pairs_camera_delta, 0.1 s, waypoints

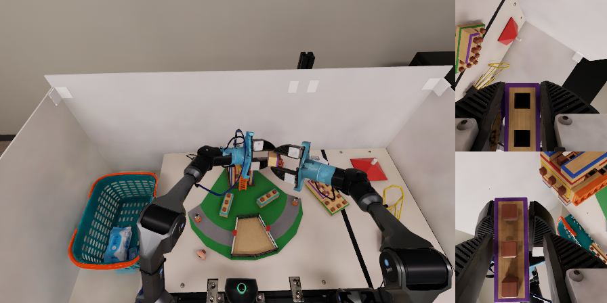R 166 27 804, -78 -25 57, -8 95 31, 49. L 152 8 839, 93 -6 36, 7 -95 -32, 31. Camera 905, -1 -63 -78

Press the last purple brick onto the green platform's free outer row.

R: position x=+0 y=-5 z=+0 rotation rx=+0.9 ry=+0.1 rz=+0.0 grip=+1 | L: position x=-1 y=-1 z=+0 rotation rx=+0.0 ry=+0.5 rz=+0.5 grip=-31
